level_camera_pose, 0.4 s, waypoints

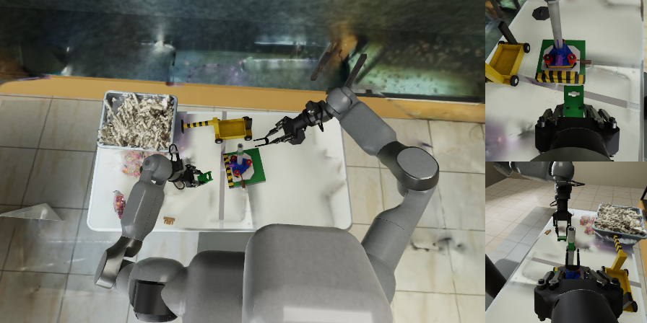R 117 1081 448, -74 64 -21, -28 -1 96, 31. L -154 1254 337, 48 87 12, 25 0 -97, 40. Camera 1388, 1 95 31, 100 -1 0
R529770362426564479472499596031 L462814334548587512525500403040

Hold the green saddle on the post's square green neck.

R529770362426564479472499596000 L472795342582553522526500403000
